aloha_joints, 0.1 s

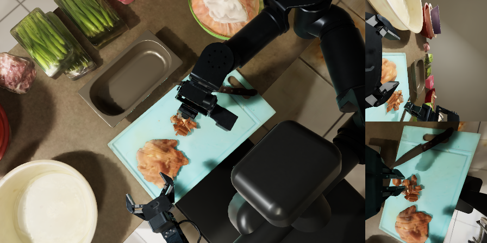R joints -77 -35 96 -116 26 -23 78, 326 -33 89, 8 4 -100, -27 96 2, 20. L joints 70 12 6 -151 9 4 -2, 260 222 139, 96 -16 -24, -17 -99 -1, 107. Camera 206 108 1012, 11 -11 -99, -68 -73 0
[1.230, 0.218, 0.109, -2.638, 0.151, 0.069, -0.032, 1.00, -1.339, -0.616, 1.676, -2.021, 0.453, -0.396, 1.359, 0.19]

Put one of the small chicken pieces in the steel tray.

[1.230, 0.218, 0.109, -2.638, 0.151, 0.069, -0.032, 1.00, -1.352, -0.609, 1.654, -1.934, 0.392, -0.365, 1.374, 0.14]
